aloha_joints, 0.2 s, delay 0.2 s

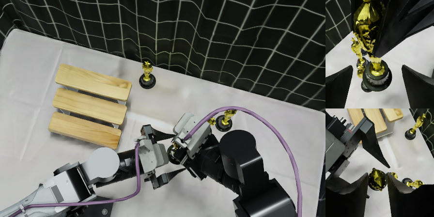R joints 38 54 65 -44 -23 -14, 176 -16 282, 35 79 -51, 91 -42 -1, 29. L joints -49 38 25 3 12 2, 170 -13 208, 48 -86 -18, -87 -49 1, 76. Camera 55 -5 1057, 24 5 -97, 21 -98 0
[-0.847, 0.672, 0.432, 0.056, 0.214, 0.034, 0.88, 0.665, 0.947, 1.129, -0.768, -0.410, -0.242, 0.33]

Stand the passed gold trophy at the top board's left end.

[-0.850, 0.675, 0.441, 0.043, 0.211, 0.039, 0.39, 0.665, 0.947, 1.130, -0.768, -0.410, -0.242, 0.00]
